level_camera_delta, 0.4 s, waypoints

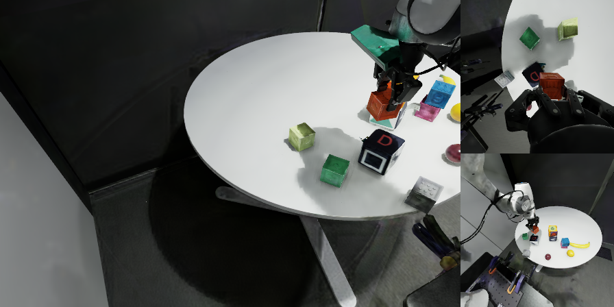R 346 468 605, -1 100 2, -19 -2 98, 49. Camera 649, -5 72 69, 100 7 0

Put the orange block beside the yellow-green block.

R401545566498479498459
